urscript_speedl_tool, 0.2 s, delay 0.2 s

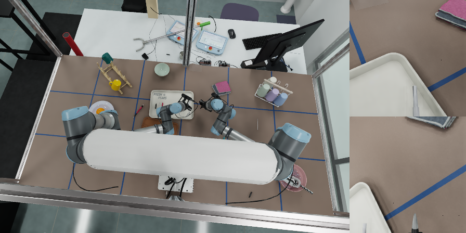R 242 1559 668, -19 92 35, 76 36 -54, 10. L 113 1589 689, 33 84 44, 84 -5 -54, 9. Camera 1650, 0 94 35, 100 -1 0

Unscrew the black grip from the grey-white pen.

speedl(in_tool([0.000, 0.008, -0.001, -0.14, -0.14, -0.27]), a=5) # right
rq_move(254) # right
speedl(in_tool([-0.008, -0.003, 0.013, 0.25, 0.02, -0.26]), a=5) # left
rq_move(254) # left
